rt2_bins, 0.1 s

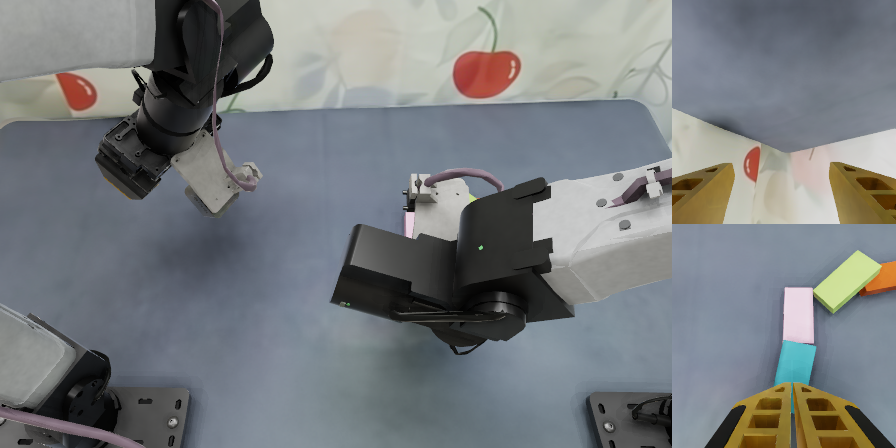R 166 -39 62, 65 0 -76, -1 -100 0, 0. L 264 269 126, 27 47 -84, -86 50 0, 61. Camera -101 58 537, 56 0 -83, 1 -100 1

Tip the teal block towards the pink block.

0 123 127 134 127 128 129 218 128 128 128 128 128 128 89
